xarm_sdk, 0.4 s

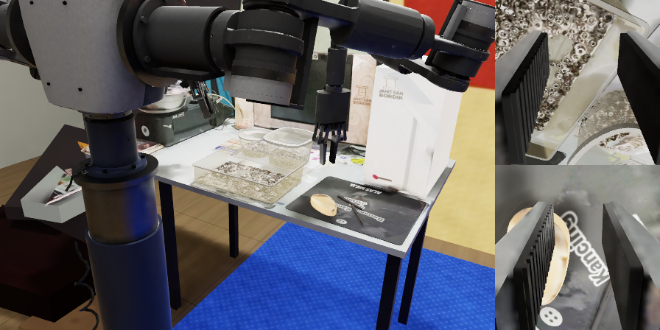R 454 -324 122, 3 2 -100, 80 -60 1, 23. L 447 89 197, 14 -28 -95, 90 44 0, 33. Camera -541 -698 539, 78 50 -39, 54 -84 0
right.set_servo_cartesian([453.9, -324.2, 122.4, 179.5, -2.0, 52.9])
right.set_gripper_position(261)
left.set_servo_cartesian([447.0, 89.0, 196.7, 180.0, 18.0, 116.1])
left.set_gripper_position(375)

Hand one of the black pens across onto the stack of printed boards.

right.set_servo_cartesian([456.0, -334.3, 104.7, 179.6, -1.5, 56.5])
right.set_gripper_position(249)
left.set_servo_cartesian([446.9, 88.9, 196.7, 180.0, 18.0, 116.0])
left.set_gripper_position(363)
